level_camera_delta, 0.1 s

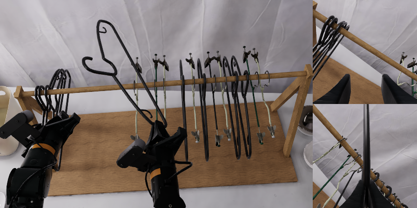R -48 655 373, -10 16 98, 65 -74 19, 4. L -291 633 390, -8 46 89, 83 -46 31, 35. Camera 1075, -6 83 56, 100 8 0

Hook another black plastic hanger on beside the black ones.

R500500500500500500496 L528471499517495486501
